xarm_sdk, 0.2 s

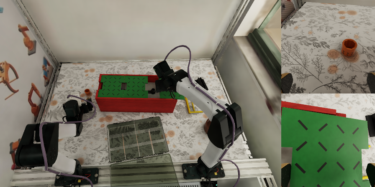R 400 -175 171, 53 -23 -81, -5 -97 25, 92. L 386 339 65, 88 19 -43, 20 -98 -1, 93. Camera -102 16 879, 54 -3 -84, -5 -100 1
right.set_servo_cartesian([400.0, -174.7, 171.4, 163.1, -31.7, 6.2])
right.set_gripper_position(840)
left.set_servo_cartesian([385.7, 339.4, 64.9, -178.1, -64.2, 10.1])
left.set_gripper_position(850)

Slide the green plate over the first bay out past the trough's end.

right.set_servo_cartesian([405.9, -163.7, 214.8, 166.7, -34.2, 3.1])
right.set_gripper_position(850)
left.set_servo_cartesian([385.7, 339.4, 65.0, -178.0, -64.3, 10.0])
